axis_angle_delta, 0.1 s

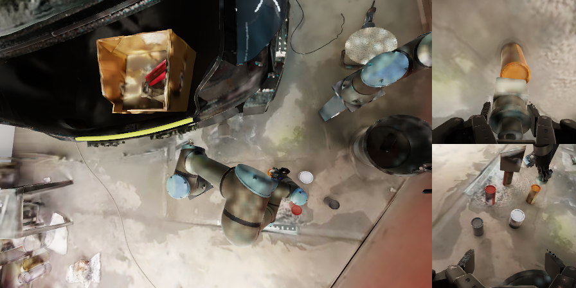R -449 -419 499, 12 58 -81, 99 -7 10, 87. L -180 58 234, 40 12 -91, -30 96 0, 49. Camera -86 63 1444, 21 19 -96, -47 -84 -27

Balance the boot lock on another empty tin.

right position: 0.0 0.0 0.0; gripper: 8.8
left position: 0.0 1.5 -3.1; rotation: -0.98 0.11 -0.16 0.6; gripper: 0.9
